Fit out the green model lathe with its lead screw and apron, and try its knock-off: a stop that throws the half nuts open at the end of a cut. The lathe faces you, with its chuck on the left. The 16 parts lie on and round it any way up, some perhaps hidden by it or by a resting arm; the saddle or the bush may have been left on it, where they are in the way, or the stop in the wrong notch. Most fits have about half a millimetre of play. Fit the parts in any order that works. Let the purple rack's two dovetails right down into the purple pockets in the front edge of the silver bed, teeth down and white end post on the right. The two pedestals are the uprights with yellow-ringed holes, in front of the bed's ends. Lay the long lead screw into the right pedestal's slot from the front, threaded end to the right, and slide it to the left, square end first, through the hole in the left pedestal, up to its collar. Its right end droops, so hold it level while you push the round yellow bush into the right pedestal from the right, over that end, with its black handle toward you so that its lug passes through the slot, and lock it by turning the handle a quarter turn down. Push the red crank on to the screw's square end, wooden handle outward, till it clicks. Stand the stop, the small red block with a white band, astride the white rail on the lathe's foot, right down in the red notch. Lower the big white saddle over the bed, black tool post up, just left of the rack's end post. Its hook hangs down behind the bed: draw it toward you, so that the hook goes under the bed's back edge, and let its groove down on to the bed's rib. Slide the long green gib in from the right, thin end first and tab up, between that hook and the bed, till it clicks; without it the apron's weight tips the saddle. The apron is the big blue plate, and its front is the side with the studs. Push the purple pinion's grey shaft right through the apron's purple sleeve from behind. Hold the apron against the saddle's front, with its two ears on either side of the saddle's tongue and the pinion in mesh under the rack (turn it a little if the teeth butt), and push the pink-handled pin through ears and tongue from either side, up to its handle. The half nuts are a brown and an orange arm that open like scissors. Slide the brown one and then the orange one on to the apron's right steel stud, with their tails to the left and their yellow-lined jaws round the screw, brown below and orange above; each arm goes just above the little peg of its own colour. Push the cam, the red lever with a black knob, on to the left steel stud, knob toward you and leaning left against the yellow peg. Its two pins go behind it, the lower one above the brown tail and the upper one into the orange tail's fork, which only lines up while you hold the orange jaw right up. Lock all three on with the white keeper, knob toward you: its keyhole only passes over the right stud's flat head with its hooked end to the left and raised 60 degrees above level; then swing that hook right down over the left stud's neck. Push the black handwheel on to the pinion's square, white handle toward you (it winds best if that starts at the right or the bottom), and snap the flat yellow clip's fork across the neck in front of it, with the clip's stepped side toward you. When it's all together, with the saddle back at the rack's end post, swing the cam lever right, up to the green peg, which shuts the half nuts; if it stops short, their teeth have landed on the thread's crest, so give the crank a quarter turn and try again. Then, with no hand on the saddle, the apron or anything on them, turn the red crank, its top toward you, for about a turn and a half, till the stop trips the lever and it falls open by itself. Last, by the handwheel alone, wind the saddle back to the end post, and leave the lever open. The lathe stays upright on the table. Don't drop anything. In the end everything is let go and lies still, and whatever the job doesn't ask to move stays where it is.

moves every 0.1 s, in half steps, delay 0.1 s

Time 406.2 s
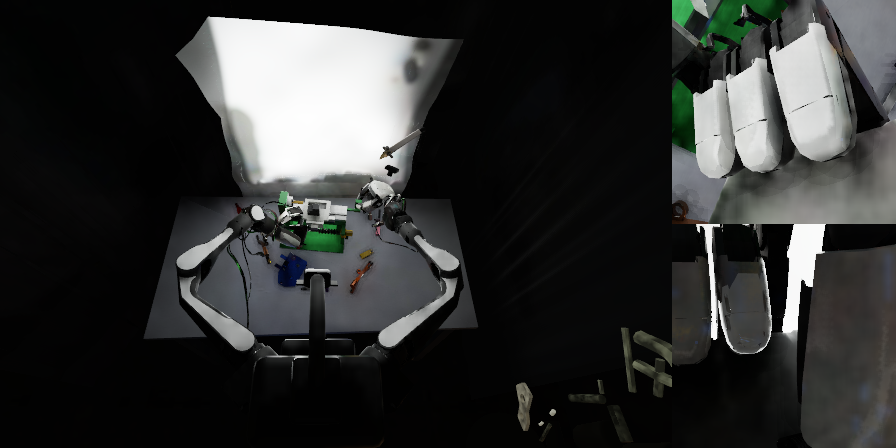C560 R530790444406533511489504401012 L474793427507557582551569448000

R492498505 L518496501
R489498507 L518496501
R486498505 L518496501
R486498505 L518496501
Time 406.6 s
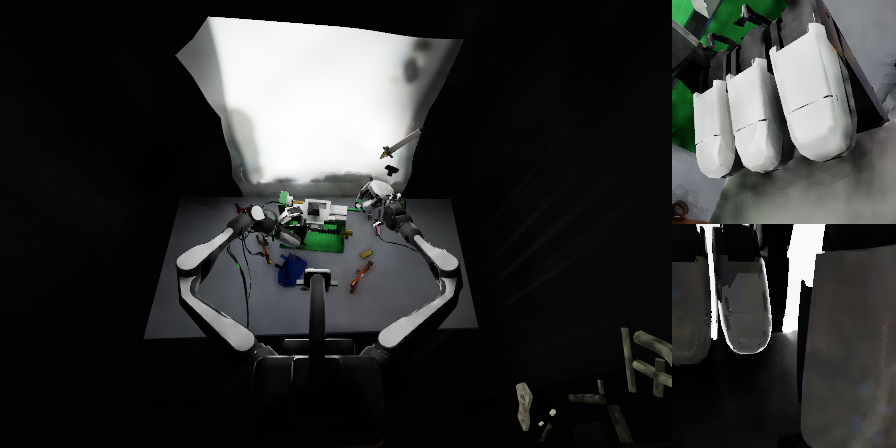C560 R530790445406533511489503401012 L474793427507557582551569448000

R484498499 L518496501
R482498495 L518496501
R478498494 L518496501
R472500496 L518496501
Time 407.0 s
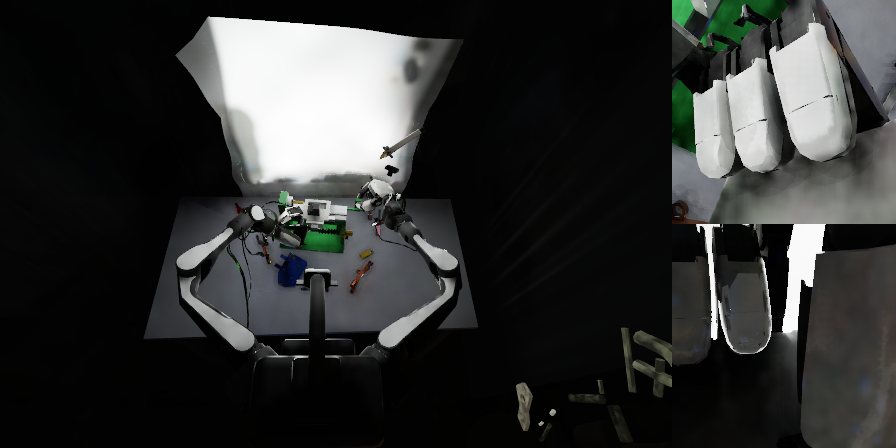C560 R530790446407533513488504401012 L474793427507557582551569448000

R472500496 L518496501
R468500496498498502492 L518496501
R462500495 L518496501
R456500495498496502492 L518496501
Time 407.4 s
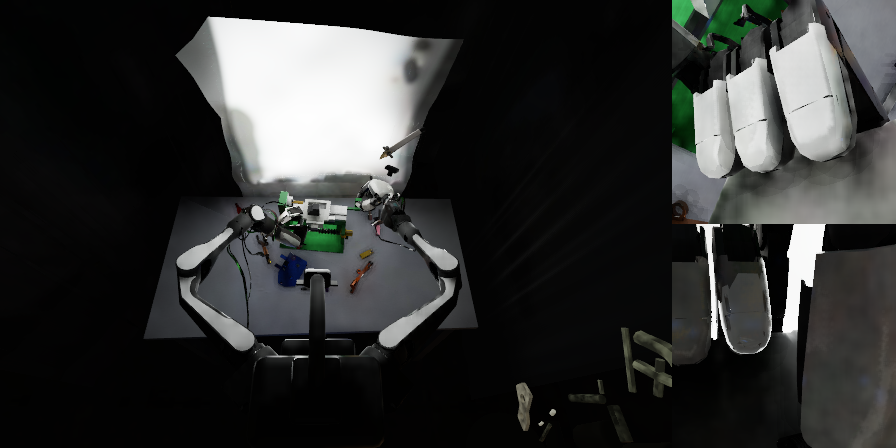C560 R530790447407535514486504401012 L474793427507557582551569448000

R456500493 L518496501
R459500491498494504492 L518496501
R463500489498494506492 L518496501
R463500489498494506492 L518496501
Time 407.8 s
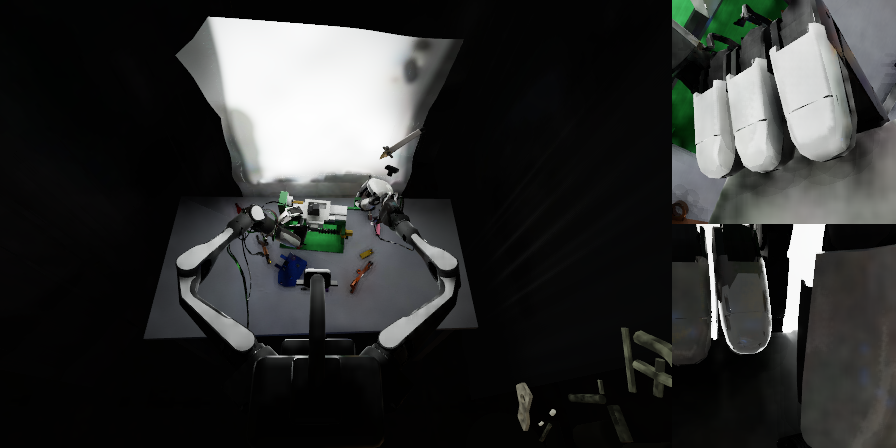C560 R529790447408536515486505401012 L474793427507557582551569448000

R463502489498494506492 L518496501
R463502489498494506492 L518496501
R475500492 L518496501
R496500498 L516496501
